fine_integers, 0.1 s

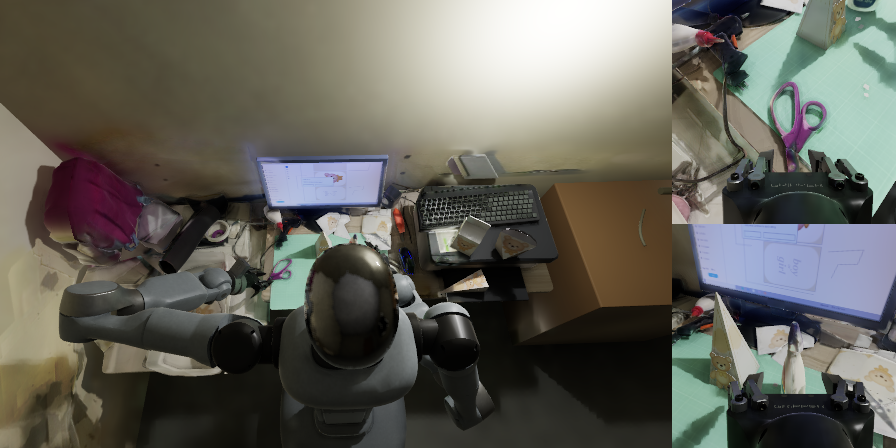R 418 -69 169, 77 34 -54, 40 -92 0, 70. L 332 265 100, 37 -39 -84, -73 -68 0, 42. Camera -149 26 1406, 47 -2 -88, -4 -100 0
41753,-6900,16887,-25351,-5314,-13945,7039,33247,26548,10033,25828,-11295,7536,4248

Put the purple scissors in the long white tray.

43238,-6250,15828,-25334,-5336,-13975,7040,33331,26284,8451,25892,-11314,7349,4229
